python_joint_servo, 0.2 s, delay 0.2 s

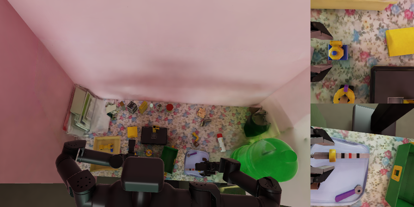R joints -17 -90 76 -113 -7 5 29, 173 -367 48, -3 32 -95, 100 5 -1, 47. L joints -50 46 -113 -122 116 -9 70, 220 114 39, 18 1 -98, 3 -100 0, 55. Camera 65 -43 1399, 40 2 -92, 6 -100 1
right.servo_j([-0.291, -1.566, 1.326, -1.966, -0.119, 0.093, 0.506])
right.gripper.move(0.047)
left.servo_j([-0.876, 0.801, -1.973, -2.126, 2.019, -0.159, 1.219])
left.gripper.move(0.055)

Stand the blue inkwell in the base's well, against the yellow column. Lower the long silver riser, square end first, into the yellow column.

right.servo_j([-0.282, -1.517, 1.333, -1.927, -0.106, 0.098, 0.494])
right.gripper.move(0.048)
left.servo_j([-0.866, 0.784, -1.977, -2.088, 2.021, -0.154, 1.196])
left.gripper.move(0.052)
